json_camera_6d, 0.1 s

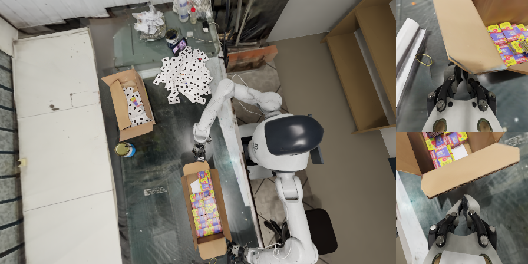R 0 179 1234, -9 80 60, -99 -15 4, 0. L 168 758 1176, -85 3 53, 4 -99 12, 0. Camera 1388, 0 -17 -99
{"right": {"position": [0.000, 0.179, 1.234], "rotation": [-0.122, 0.585, -0.801, -0.988, -0.149, 0.042], "gripper": 0.000}, "left": {"position": [0.168, 0.758, 1.176], "rotation": [-0.525, -0.124, -0.842, 0.040, -0.992, 0.121], "gripper": 0.000}}

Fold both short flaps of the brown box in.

{"right": {"position": [0.000, 0.179, 1.234], "rotation": [-0.123, 0.584, -0.802, -0.988, -0.150, 0.042], "gripper": 0.000}, "left": {"position": [0.162, 0.759, 1.178], "rotation": [-0.525, -0.123, -0.842, 0.036, -0.992, 0.122], "gripper": 0.000}}
